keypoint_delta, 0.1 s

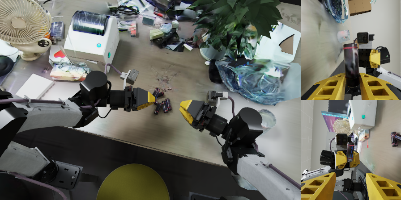R 144 523 226, -84 10 54, 17 98 7, 40. L 38 533 253, 99 12 5, 12 -98 -15, 17. Camera 698, 6 90 43, 100 -7 0

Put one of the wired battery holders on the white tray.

R484514506501495498488487486 L494510492497505492503478482
